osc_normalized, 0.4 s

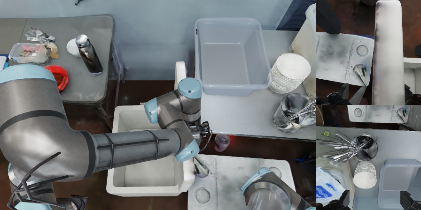R 371 -463 1218, 48 -2 -87, 2 100 -1, 88. L 319 -85 809, -25 -7 -97, -10 99 -5, 87. Camera 6 -1 1728, 46 6 -89, 3 -100 -5

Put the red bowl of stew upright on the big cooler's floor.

[0.000, 0.000, 0.000, 0.000, 0.000, 0.000, -1.00, -0.002, 0.011, 0.009, -0.011, 0.008, 0.000, -1.00]
